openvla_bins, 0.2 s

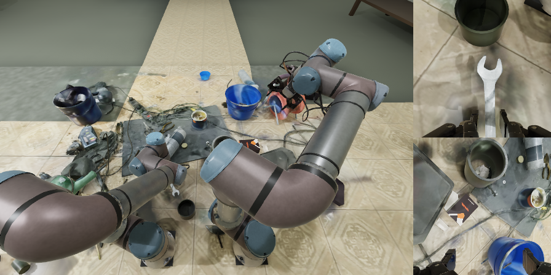R 318 -167 825, -23 33 92, -71 -71 8, 87. L -197 238 961, 8 76 65, -86 38 -33, 30. Camera 948, 0 -63 -77

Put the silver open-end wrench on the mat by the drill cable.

128 128 128 128 128 128 253 107 111 109 107 130 119 0
